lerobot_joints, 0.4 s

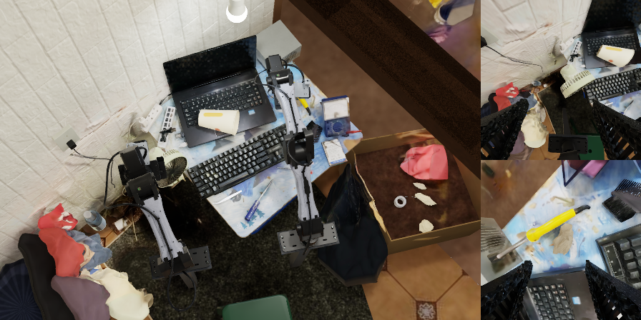R joints 1 145 141 -77 16 100, 523 -259 476, 15 -27 -95, -97 14 -19, 77. L joints 13 72 95 -80 6 10, 269 275 710, 53 2 -85, 1 -100 -2, 93. Camera -355 84 2518, 31 -6 -95, -19 -98 0
{"right_j1.pos": 1.4, "right_j2.pos": 145.4, "right_j3.pos": 141.5, "right_j4.pos": -77.2, "right_j5.pos": 15.9, "right_j6.pos": 99.7, "right_grip.pos": 81, "left_j1.pos": 12.7, "left_j2.pos": 72.4, "left_j3.pos": 94.7, "left_j4.pos": -80.5, "left_j5.pos": 5.8, "left_j6.pos": 10.2, "left_grip.pos": 99}

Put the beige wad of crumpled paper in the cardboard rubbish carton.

{"right_j1.pos": 1.4, "right_j2.pos": 147.7, "right_j3.pos": 139.9, "right_j4.pos": -74.0, "right_j5.pos": 20.7, "right_j6.pos": 102.1, "right_grip.pos": 82, "left_j1.pos": 12.7, "left_j2.pos": 72.4, "left_j3.pos": 94.7, "left_j4.pos": -80.5, "left_j5.pos": 5.8, "left_j6.pos": 10.2, "left_grip.pos": 100}
